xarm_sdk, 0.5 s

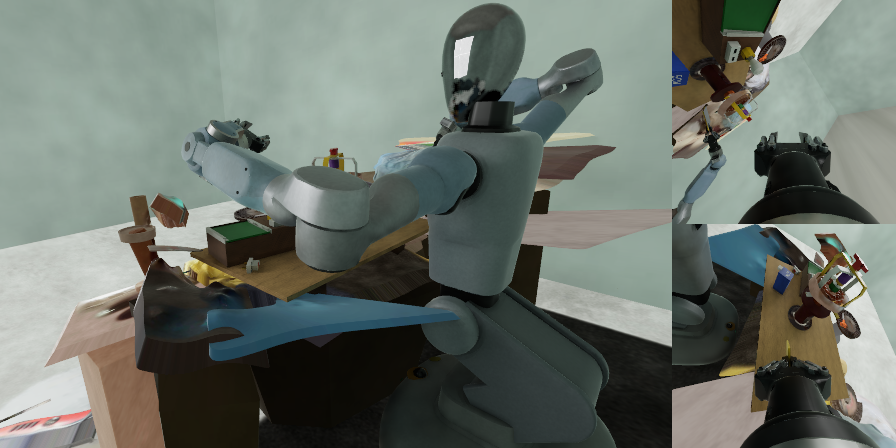R 350 -304 793, 36 45 -82, 91 0 41, 5. L 495 270 1000, 56 -83 9, 64 50 58, 51. Camera -327 901 1052, 63 -72 -29, -75 -66 -1
right.set_servo_cartesian([349.5, -304.4, 792.8, 153.5, -24.3, 101.5])
right.set_gripper_position(41)
left.set_servo_cartesian([495.3, 270.0, 1000.5, 81.4, 53.9, 27.0])
left.set_gripper_position(417)

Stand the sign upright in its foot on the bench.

right.set_servo_cartesian([398.6, -289.0, 800.3, 172.5, -16.6, 85.4])
right.set_gripper_position(1)
left.set_servo_cartesian([495.3, 270.0, 1000.4, 81.5, 53.9, 27.0])
left.set_gripper_position(416)
